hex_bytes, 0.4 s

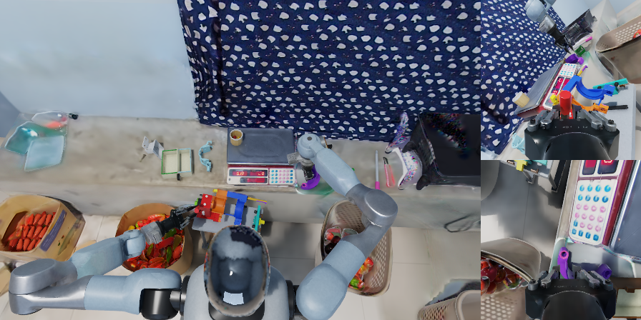R 319 1232 652, 16 99 4, -16 -1 99, 24. L -186 1180 473, 76 27 59, 30 66 -69, 23. Camera 1334, 0 85 52, 100 0 0

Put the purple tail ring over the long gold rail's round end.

77481E80E80D7447D9C097FC8027FE800800800C89
